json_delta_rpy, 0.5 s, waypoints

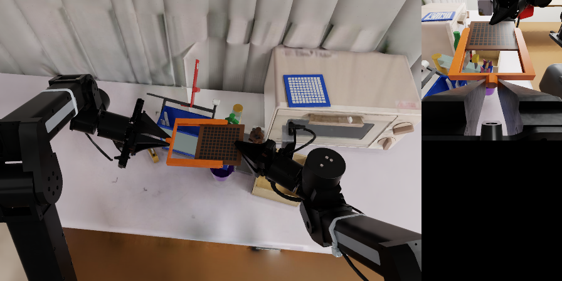R 355 -41 233, 56 82 -14, 2 15 99, 4. L 370 122 211, -6 -95 -32, -100 6 1, 15. Camera 38 2 822, 48 3 -87, 6 -100 0

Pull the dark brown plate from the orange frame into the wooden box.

{"right": {"position": {"x": -2.2, "y": -30.3, "z": 4.1}, "rotation": {"roll": -0.6, "pitch": -0.1, "yaw": -0.1}, "grip": 0.00}, "left": {"position": {"x": 0.5, "y": 32.0, "z": -9.8}, "rotation": {"roll": 0.7, "pitch": 0.3, "yaw": -0.3}, "grip": 0.00}}
